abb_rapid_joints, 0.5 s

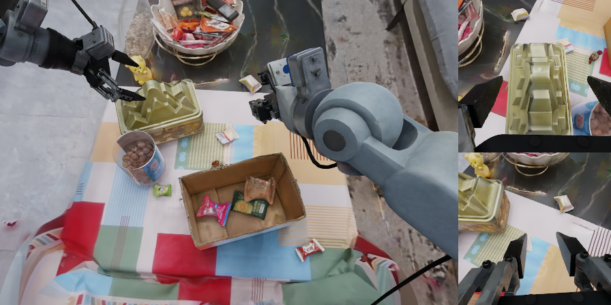R joints 65 48 -91 97 132 -38 22, 632 -95 212, 59 32 -74, 47 -88 0, 37. L joints 122 52 -80 -57 -77 20 66, 663 171 215, 24 -63 -74, -94 -35 0, 96. Camera 289 -48 706, 40 2 -92, 6 -100 0
T_ROB_R: MoveAbsJ [65.2,48.2,-91.2,96.9,131.8,-38.0,21.8], vmax, fine, tool0;
T_ROB_R: g_MoveTo 36.9;
T_ROB_L: MoveAbsJ [121.9,51.8,-79.8,-57.3,-77.4,20.2,65.8], vmax, fine, tool0;
T_ROB_L: g_MoveTo 95.6;

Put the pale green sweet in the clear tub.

T_ROB_R: g_MoveTo 37.7;
T_ROB_L: MoveAbsJ [112.5,42.9,-76.8,-63.0,-72.9,21.3,71.5], vmax, fine, tool0;
T_ROB_L: g_MoveTo 95.8;
